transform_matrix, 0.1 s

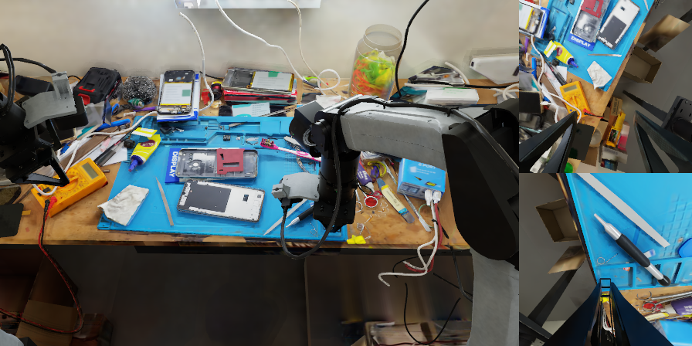R 295 -133 33, -6 -4 -100, 98 -20 -5, 13. L 312 309 193, 13 -32 -94, -91 -40 1, 77. Camera -123 -5 703, 62 0 -78, 0 -100 -1
right matrix: 0.195 0.979 -0.063 0.295 0.979 -0.198 -0.039 -0.133 -0.051 -0.054 -0.997 0.033; gripper: 0.013
left matrix: 0.383 -0.915 0.126 0.312 -0.859 -0.403 -0.316 0.309 0.340 0.013 -0.940 0.193; gripper: 0.077

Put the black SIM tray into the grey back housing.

right matrix: 0.244 0.969 0.030 0.319 0.968 -0.246 0.049 -0.103 0.055 0.017 -0.998 0.071; gripper: 0.000
left matrix: 0.383 -0.915 0.127 0.312 -0.859 -0.403 -0.316 0.309 0.340 0.012 -0.940 0.194; gripper: 0.078
